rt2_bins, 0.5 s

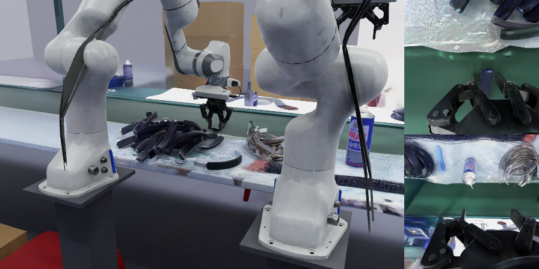R 345 -352 390, 46 -1 -89, -2 100 -2, 88. L 588 158 8, 1 5 -100, -1 100 5, 43. Camera -784 -407 449, 87 39 -30, 41 -91 0

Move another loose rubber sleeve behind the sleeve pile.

0 128 128 128 128 128 128 0 120 126 182 128 129 116 128
